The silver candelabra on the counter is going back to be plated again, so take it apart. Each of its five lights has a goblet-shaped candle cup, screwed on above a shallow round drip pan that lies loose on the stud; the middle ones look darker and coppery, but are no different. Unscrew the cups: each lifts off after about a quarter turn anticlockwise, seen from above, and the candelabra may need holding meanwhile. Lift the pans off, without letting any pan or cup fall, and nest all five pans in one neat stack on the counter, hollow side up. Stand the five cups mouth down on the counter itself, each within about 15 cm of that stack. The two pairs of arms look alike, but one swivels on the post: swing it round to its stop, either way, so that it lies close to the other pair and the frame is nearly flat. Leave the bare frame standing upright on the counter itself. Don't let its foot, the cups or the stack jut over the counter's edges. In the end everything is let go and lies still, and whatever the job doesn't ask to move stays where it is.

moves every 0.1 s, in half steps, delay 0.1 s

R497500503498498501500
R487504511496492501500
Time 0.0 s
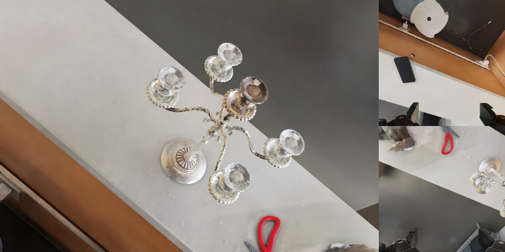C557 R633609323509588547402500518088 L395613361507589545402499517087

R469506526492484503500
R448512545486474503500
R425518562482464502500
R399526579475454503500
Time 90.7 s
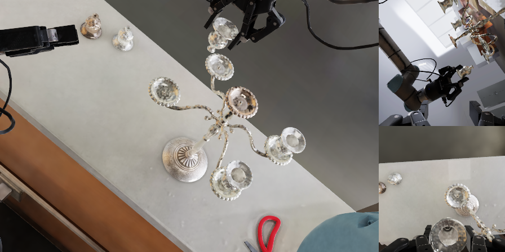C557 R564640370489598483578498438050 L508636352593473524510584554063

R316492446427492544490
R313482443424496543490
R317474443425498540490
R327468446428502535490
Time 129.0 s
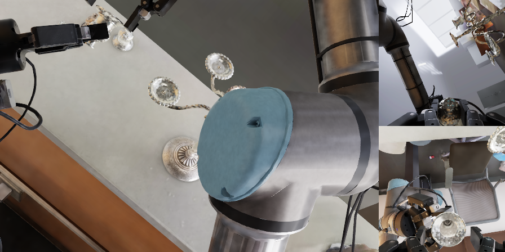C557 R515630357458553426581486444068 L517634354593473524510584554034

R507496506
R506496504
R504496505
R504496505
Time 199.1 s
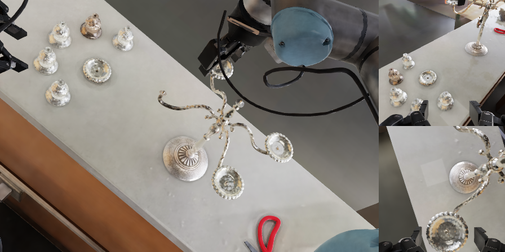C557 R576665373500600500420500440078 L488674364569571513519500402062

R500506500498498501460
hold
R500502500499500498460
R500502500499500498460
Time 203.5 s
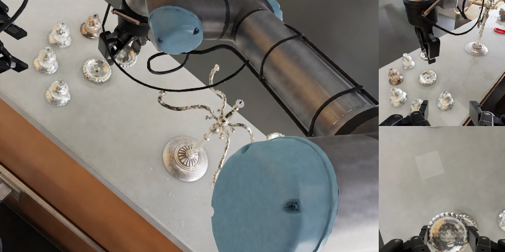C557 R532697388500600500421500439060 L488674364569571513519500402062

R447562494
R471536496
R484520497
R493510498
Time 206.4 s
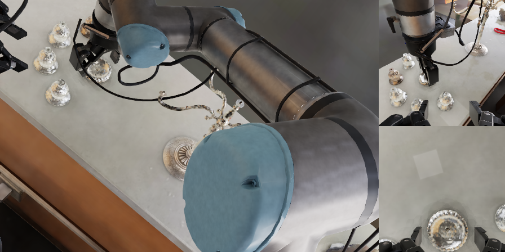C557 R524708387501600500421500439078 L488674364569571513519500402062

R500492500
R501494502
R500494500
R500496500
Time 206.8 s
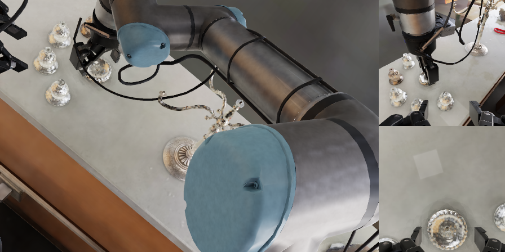C557 R524707387501600500421500439078 L488674364569571513519500402062

hold
hold
hold
hold
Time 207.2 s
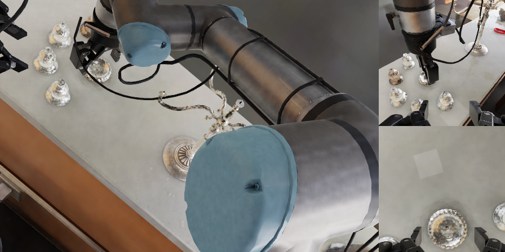C557 R524707388500600500421500439078 L488674364569571513519500402062

hold
R505490496
R518456480
R542404457
R566350425
R590302386
R576336400
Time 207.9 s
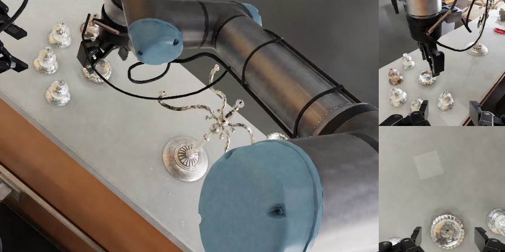C557 R528697383500600500421500439078 L488674364569571513519500402062

R589318370
R598312338
R580352364
R588346334
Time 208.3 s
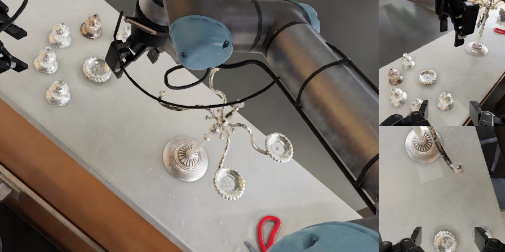C557 R539674368500600500421500439078 L488674364569571513519500402062

R590356314
R570390349
R571398333
R565414336
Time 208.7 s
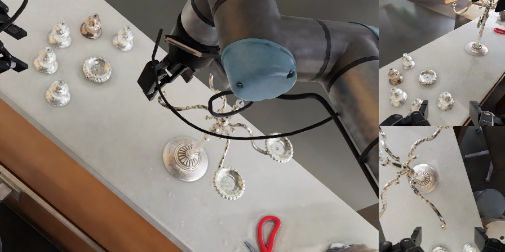C557 R549657348500600500421500439078 L488674364569571513519500402062

R559426342
R548446370
R531466410
R519482446
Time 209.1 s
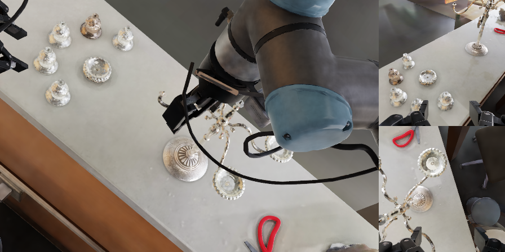C557 R556647330500600500421500439078 L488674364569571513519500402062

R509492471
R506496487
R502498495
hold
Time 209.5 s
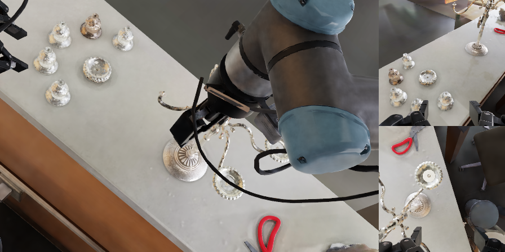C557 R557645325500600500421500439078 L488674364569571513519500402062

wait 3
R530516489
R593552457
R646590423
R656602413
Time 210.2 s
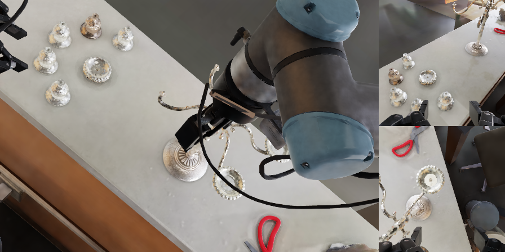C557 R562648323500600500421500439078 L488674364569571513519500402062

R621584428
R576558451
R539532473
R519516487
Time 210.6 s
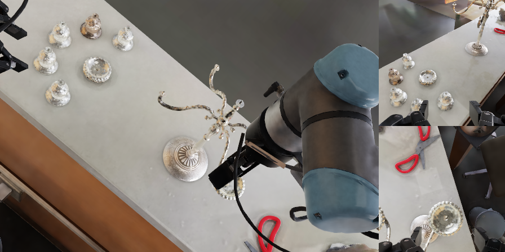C557 R577658314500600500421500439078 L488674364569571513519500402062

R507506495
hold
R495494504
R493492505
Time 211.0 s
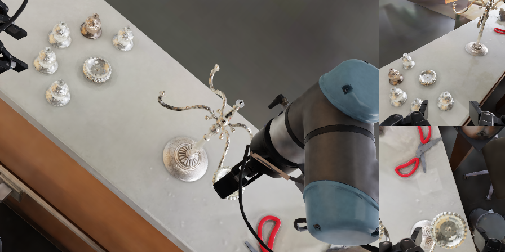C557 R580660312500600500421500439078 L488674364569571513519500402062

R493492505
R493494505
R495496504
hold
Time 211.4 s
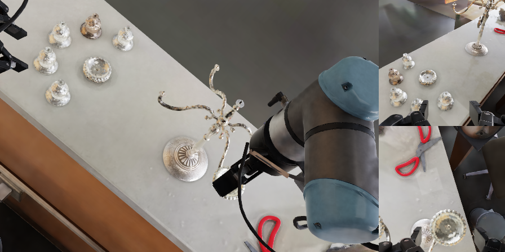C557 R579659313500600500421500439078 L488674364569571513519500402062

hold
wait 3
R501510497
R501518496
R501518496
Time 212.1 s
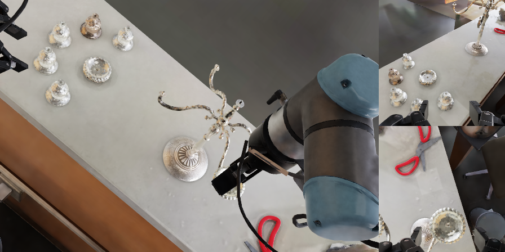C557 R579659313500600500421500439078 L488674364569571513519500402062

R499522496
R499524498
R499522498
R499522498
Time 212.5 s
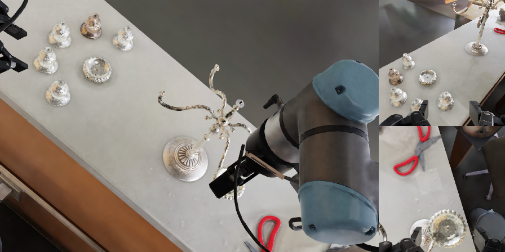C557 R579662313500600500421500439078 L488674364569571513519500402062

R499522498
R499522498
R498520501
R498516501
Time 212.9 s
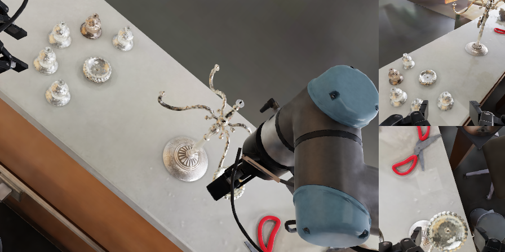C557 R579664313500600500421500439078 L488674364569571513519500402062

R498514501
R500510500500500500460
R500506500500500500460
R499504498500500500460
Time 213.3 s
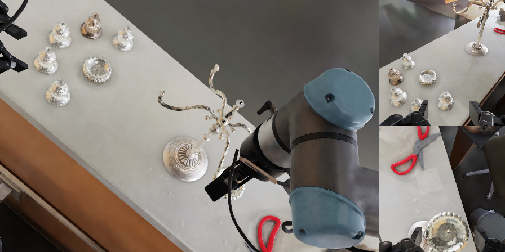C557 R579666313500600500421500439078 L488674364569571513519500402062

hold
R500502500498500501460
R500502500498500501460
R500502500498500501460
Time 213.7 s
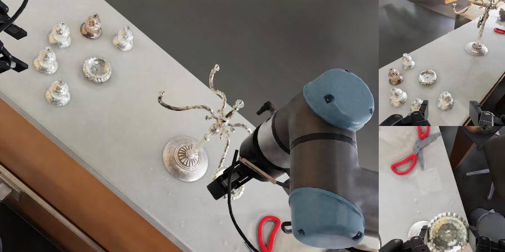C557 R579666313500600500421501439061 L488674364569571513519500402062

R499502498498500501460
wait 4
R500492500
R500482500
R500474500
R501466502
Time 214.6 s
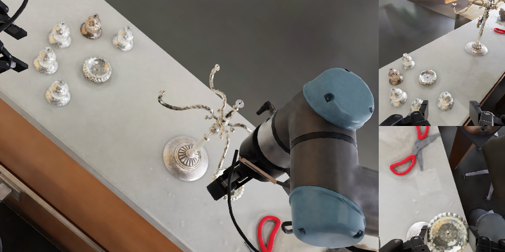C557 R578666313500600499421500439061 L488674364569571513519500402062

R501470502
R501478502
R501486502
R501492502
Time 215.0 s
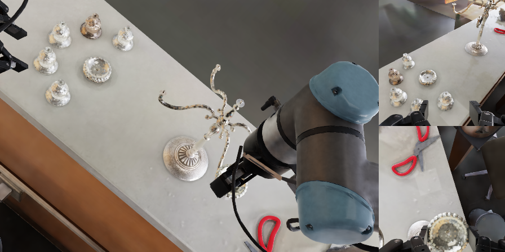C557 R578663313500600499421500439061 L488674364569571513519500402062

R501494502
R501496502
hold
hold
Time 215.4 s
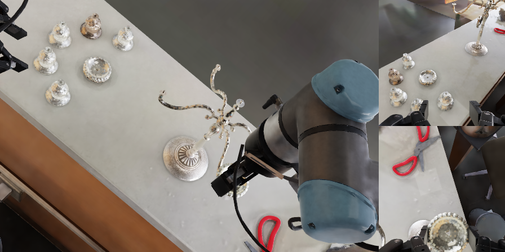C557 R578662313500600499421500439061 L488674364569571513519500402062

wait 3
R490490512
R465460549
R424426596
R376400639
R334390663
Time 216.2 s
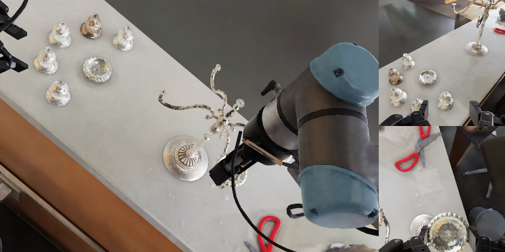C557 R575657318500600500421500439061 L488674364569571513519500402062

R357414633
R348428621
R372450592
R406468562
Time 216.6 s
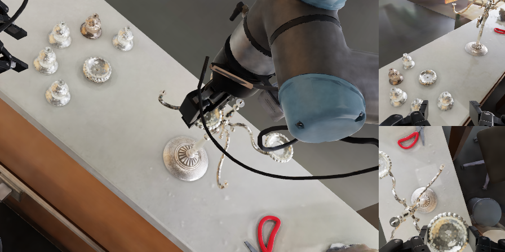C557 R558646335500600500421500439061 L488674364569571513519500402062

R439482537
R464492519
R482498509
R491500503
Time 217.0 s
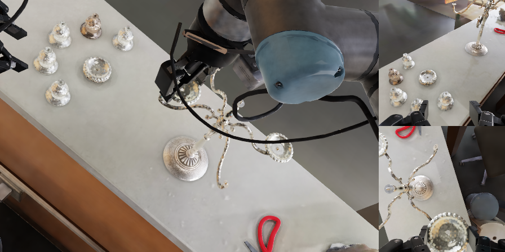C557 R549642341500600500421500439061 L488674364569571513519500402062

R496500501
hold
hold
hold
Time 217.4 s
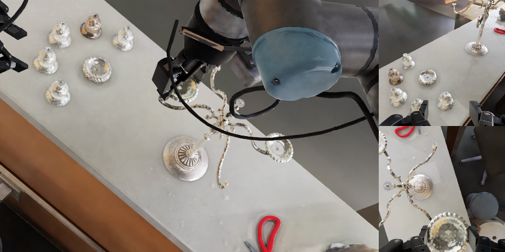C557 R548642342500600500421500439061 L488674364569571513519500402062

hold
R497510514
R482538549
R461580602
R437634653
R413692694
R428664658
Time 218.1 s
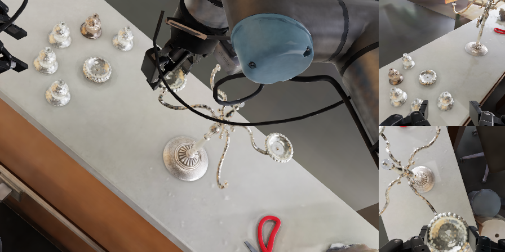C557 R543653355500600499421500439061 L488674364569571513519500402062

R417702664
R438654616
R430690623
R426712619
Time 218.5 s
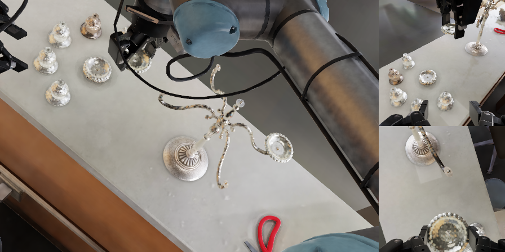C557 R535673371500600499421500439061 L488674364569571513519500402062

R440674592
R442676581
R456640559
R468600540
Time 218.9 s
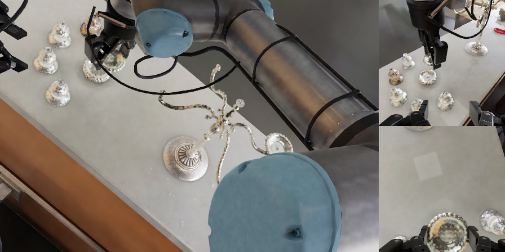C557 R527695384500600499421500439061 L488674364569571513519500402062

R481564524
R490534512
R494518507
R498508505
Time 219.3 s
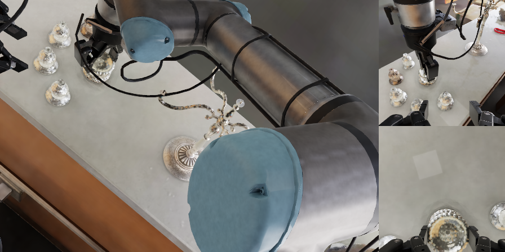C557 R524704387500600499421500439061 L488674364569571513519500402062

R499504503
hold
hold
hold
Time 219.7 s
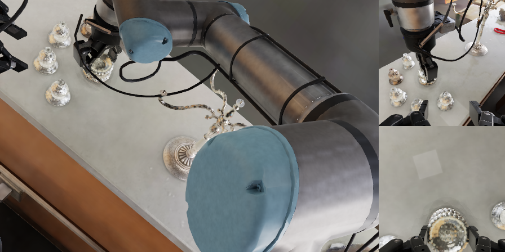C557 R524705388500600500421500439061 L488674364569571513519500402062

hold
R500504500
R500508500
R500512500
R502516499
R501518497
R501518497
R501516497
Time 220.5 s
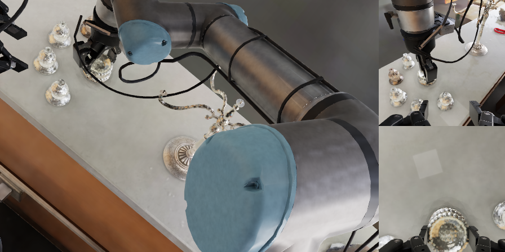C557 R524707388500600500421500439061 L488674364569571513519500402062

R501514497
R501510497500500500518
R501506497500500500518
R501502497500500500518
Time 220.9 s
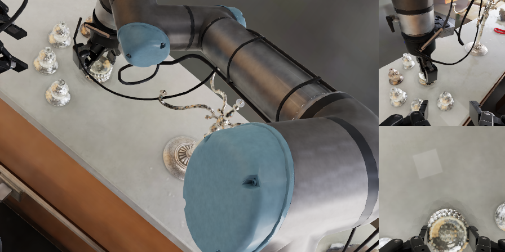C557 R524708388500600500421500439061 L488674364569571513519500402062

R501500497500500500518
R501490497500500500518
R501478497
R500478500
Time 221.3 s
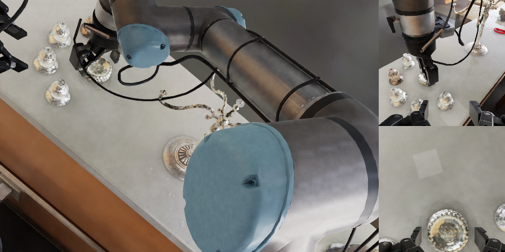C557 R524708388500600500421500439078 L488674364569571513519500402062

R500480500
R501486502
R499490503
R501492502
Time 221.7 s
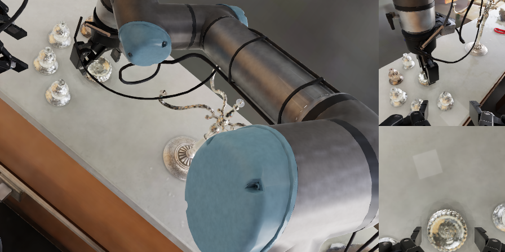C557 R524706387500600500421500439078 L488674364569571513519500402062

R501494502
R501496502
hold
hold
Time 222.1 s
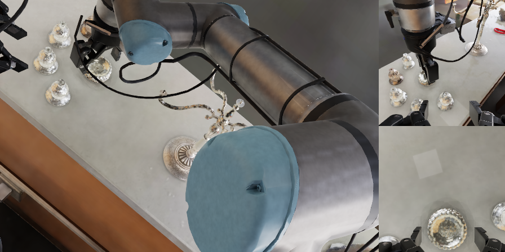C557 R524706388500600500421500439078 L488674364569571513519500402062

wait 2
R520482501
R570432500
R644362492
R723290470
R695318469
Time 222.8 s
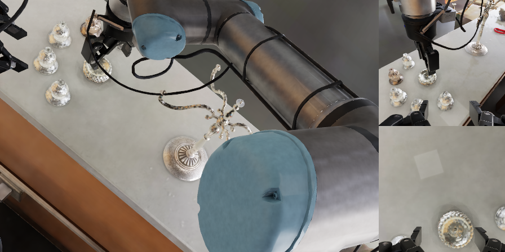C557 R531698388500600500421500439078 L488674364569571513519500402062

R647364470
R676340440
R717304399
R684334409
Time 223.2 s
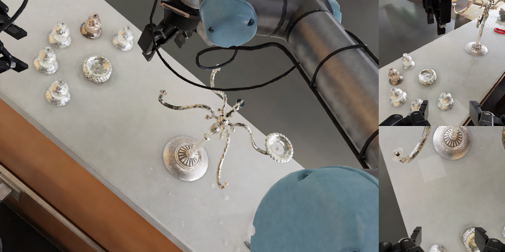C557 R555676384500600500421500439078 L488674364569571513519500402062

R700318371
R636376401
R638372377
R623384372
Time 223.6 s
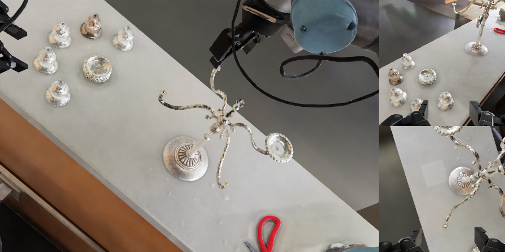C557 R579653370500600500421500439078 L488674364569571513519500402062

R600404384
R568436418
R536466453
R514488480
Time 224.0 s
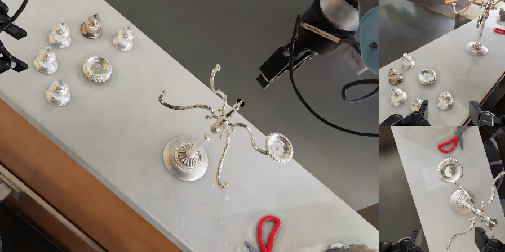C557 R593640355500600500421500439078 L488674364569571513519500402062

hold
R496508506
R493510509
R493510511
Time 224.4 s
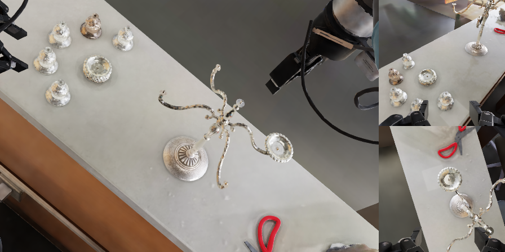C557 R595638352500600500421500439078 L488674364569571513519500402062

R493508511
R495506508
R497502503
hold
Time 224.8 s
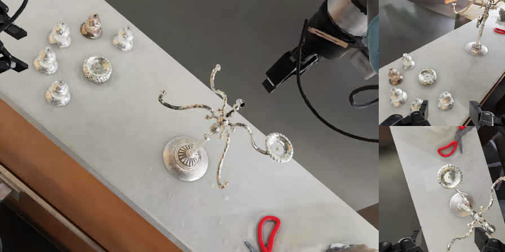C557 R594639354500600500421500439078 L488674364569571513519500402062

R502496499
R502496499
R504496499
R503496497
R501498497
R501498497
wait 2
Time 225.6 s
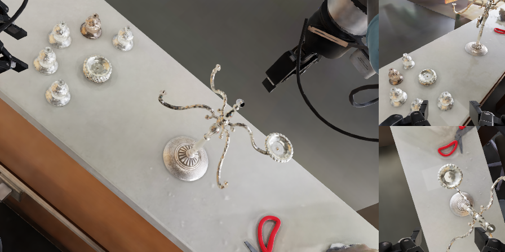C557 R594639354500600500421500439078 L488674364569571513519500402062

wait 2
R509512490
R531540463
R557578428
R572612395
R577630378
R564618389
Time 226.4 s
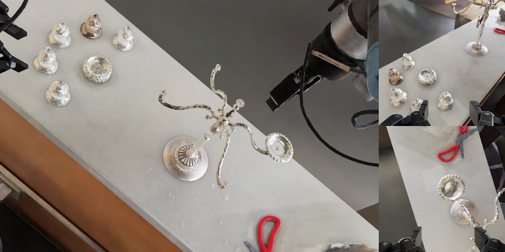C557 R600646347500600500421500439078 L488674364569571513519500402062

R543586418
R524554449
R511530472
R506514487
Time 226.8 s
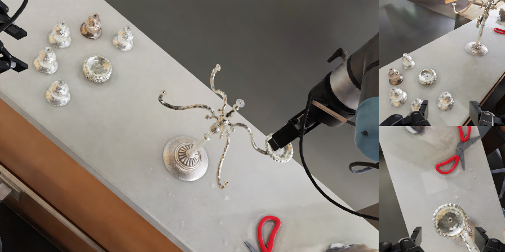C557 R606658336500600500421500439078 L488674364569571513519500402062

R502508495
R501504497
hold
hold
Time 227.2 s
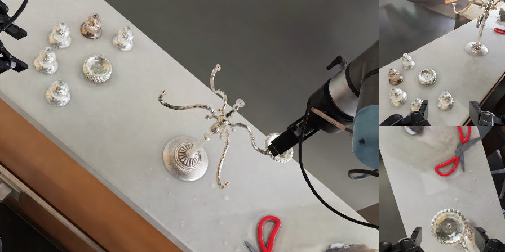C557 R607659334500600500421500439078 L488674364569571513519500402062

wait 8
R499508498
R497516497
R497516497
R496524495
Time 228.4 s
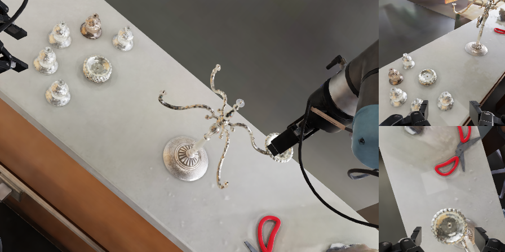C557 R606660334500600500421500439078 L488674364569571513519500402062

R496526495
R499524496
R499524496
R499524498
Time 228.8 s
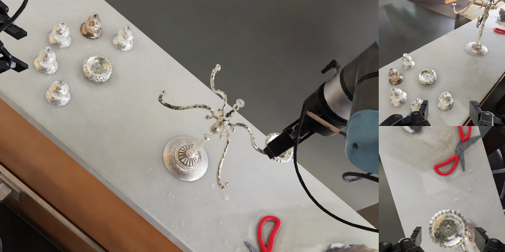C557 R606662334500600500421500439078 L488674364569571513519500402062

R499524498
R499520498
R499518498
R499514498
